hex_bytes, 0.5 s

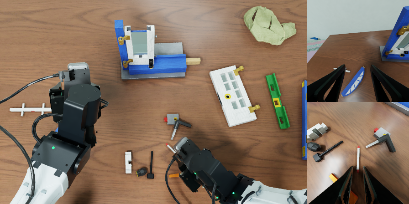R 82 886 154, -46 74 49, 71 -3 70, 22. L -188 691 293, -26 51 82, 96 22 17, 55. Camera 901, 0 94 34, 100 0 0

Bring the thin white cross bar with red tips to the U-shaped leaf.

7E77F97F98077F17F3FFF80F7EA8427FF79979397C
